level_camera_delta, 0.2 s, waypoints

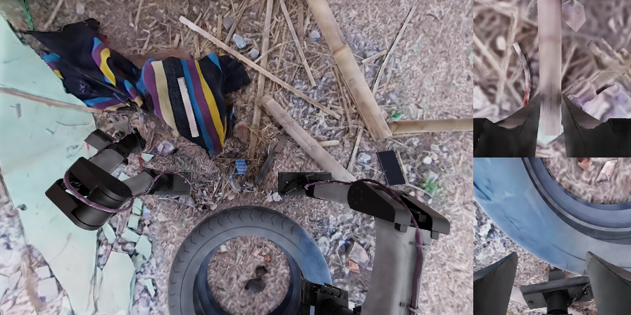R 240 554 -350, -7 94 -33, -97 1 24, 73. L -427 800 129, -6 82 57, 99 -2 13, 22. Camera 854, 1 100 7, 100 -1 0

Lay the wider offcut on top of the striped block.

R499500499501501500499 L492489508502501502480
